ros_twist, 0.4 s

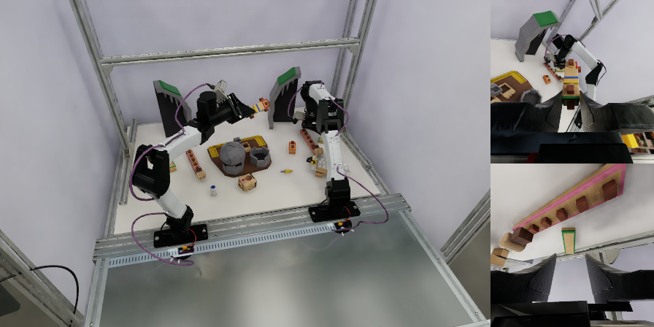R 448 -412 69, -8 -23 -97, 91 -41 2, 60. L 286 -9 339, 55 -83 -2, -61 -42 67, 31. Camera -687 178 999, 72 -13 -69, -18 -98 0

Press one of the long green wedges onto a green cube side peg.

right_twist: {linear: {x: -0.004, y: -0.008, z: -0.045}, angular: {x: -0.03, y: 0.05, z: -0.02}}
right_gripper: {position: 0.060}
left_twist: {linear: {x: 0.000, y: 0.000, z: 0.001}, angular: {x: 0.00, y: 0.00, z: 0.00}}
left_gripper: {position: 0.000}
